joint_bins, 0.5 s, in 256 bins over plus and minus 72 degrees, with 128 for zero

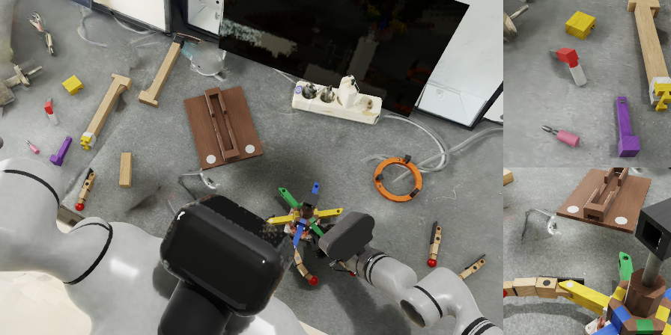R joints 33 79 -158 -98 53 18 -6, 282 -60 53, 24 59 -77, 93 -37 1, 12. L joints 40 -54 134 85 141 -17 140, 82 536 56, 49 13 -86, 24 -97 0, 36. Camera 2 -65 1013, 32 19 -93, 51 -86 0

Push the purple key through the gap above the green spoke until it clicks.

128 128 128 128 128 128 128 0 116 126 130 125 127 136 124 141
